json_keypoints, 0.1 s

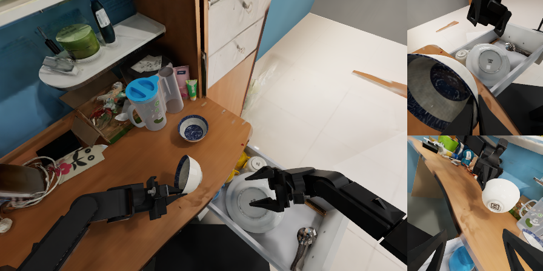R 343 -101 112, -16 98 -8, 85 18 50, 71. L 334 95 123, 26 -85 -45, -97 -22 -13, 6. Base. Camera 218 26 646, 50 2 -86, 1 -100 -2
{"right": {"points": [361.3, -219.5, 121.6, 304.3, -109.3, 88.9, 381.0, -93.4, 134.7]}, "left": {"points": [303.1, 197.7, 176.9, 321.6, 92.3, 121.0, 346.3, 98.0, 124.3]}, "base": [0.0, 0.0, 0.000]}

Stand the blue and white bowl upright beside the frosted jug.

{"right": {"points": [363.3, -232.6, 127.0, 306.9, -126.8, 80.6, 378.1, -105.2, 135.2]}, "left": {"points": [315.8, 204.0, 186.5, 336.0, 105.9, 119.7, 355.4, 109.7, 122.9]}}
